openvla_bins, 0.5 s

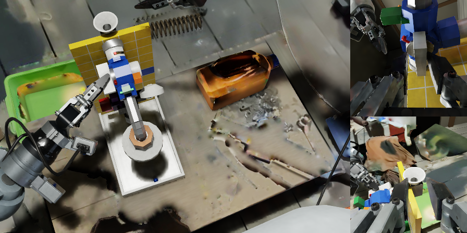R -60 -203 707, -91 21 37, -6 -92 38, 24. L -133 -71 778, 67 -74 8, -10 2 99, 24. Camera 984, 0 -38 -92

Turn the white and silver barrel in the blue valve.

128 129 128 128 128 127 60 127 128 130 126 129 128 0
